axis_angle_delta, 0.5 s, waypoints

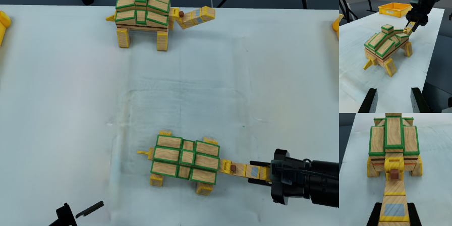R 167 -217 81, 15 78 -60, 98 -19 0, 31. L 67 132 140, 46 -78 -42, -86 -51 0, 47. Camera 154 0 623, 29 0 -96, 2 -100 1

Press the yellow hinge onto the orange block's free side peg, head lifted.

right position: -0.4 -0.2 0.9; rotation: -0.98 0.17 0.13 7.7; gripper: 0.0
left position: 0.0 0.0 0.0; rotation: -0.85 -0.53 0.03 0.1; gripper: 4.8
